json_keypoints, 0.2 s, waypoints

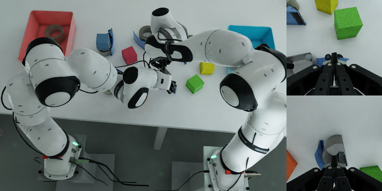R 397 -63 71, -21 -11 -97, 47 -88 0, 0. L 324 -117 73, 33 -57 -75, -87 -50 -1, 0. Camera -246 -4 1195, 40 2 -92, 8 -100 1
{"right": {"points": [422.3, -49.7, 187.4, 392.7, -54.3, 70.8, 402.2, -72.1, 70.8]}, "left": {"points": [284.1, -49.1, 163.1, 314.9, -122.3, 72.5, 332.5, -112.2, 72.7]}}

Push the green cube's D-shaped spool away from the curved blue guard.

{"right": {"points": [422.2, -52.8, 166.7, 392.6, -57.5, 50.1, 402.0, -75.1, 50.2]}, "left": {"points": [282.7, -48.5, 156.7, 312.0, -120.5, 64.8, 329.6, -110.5, 64.8]}}
